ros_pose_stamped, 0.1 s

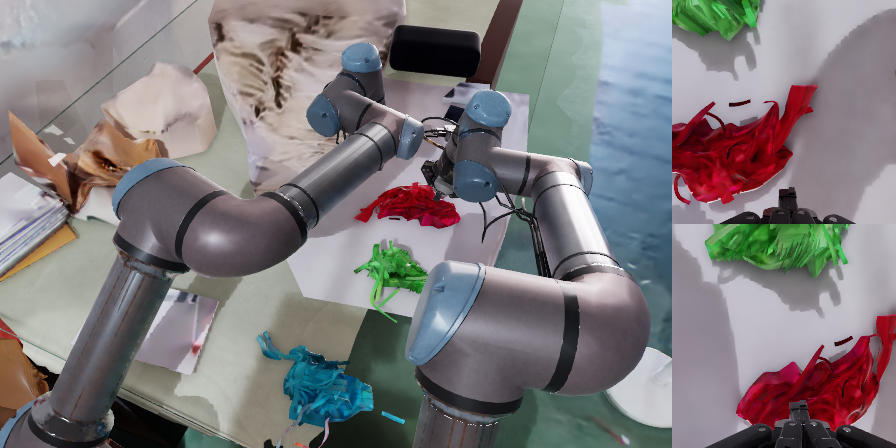R 781 -67 111, 16 15 -97, 23 95 19, 0. L 841 88 110, 9 -18 -98, 15 97 -16, 0. Camera 7 -44 953, 59 17 -79, 28 -96 0
right_pose: {position: {x: 0.7810, y: -0.0668, z: 0.1112}, orientation: {x: 0.124, y: 0.986, z: 0.087, w: 0.071}}
right_gripper: {position: 0.0003}
left_pose: {position: {x: 0.8415, y: 0.0883, z: 0.1099}, orientation: {x: 0.071, y: 0.992, z: -0.087, w: 0.049}}
left_gripper: {position: 0.0000}

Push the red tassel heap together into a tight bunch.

right_pose: {position: {x: 0.8745, y: -0.0697, z: 0.1055}, orientation: {x: 0.076, y: 0.992, z: 0.073, w: 0.062}}
right_gripper: {position: 0.0000}
left_pose: {position: {x: 0.8433, y: 0.0901, z: 0.1071}, orientation: {x: 0.070, y: 0.993, z: -0.084, w: 0.050}}
